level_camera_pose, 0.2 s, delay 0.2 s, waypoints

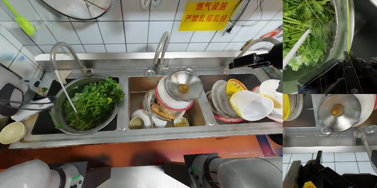R 384 303 302, -5 86 51, -100 -1 -7, 88. L -515 617 242, -8 100 1, -77 -5 -64, 5. Camera 937, 3 87 50, 100 -3 0
R596576325495586551400499493088 L371654310492600501423495436005

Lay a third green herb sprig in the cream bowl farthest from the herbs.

L369654309491600501423494437005
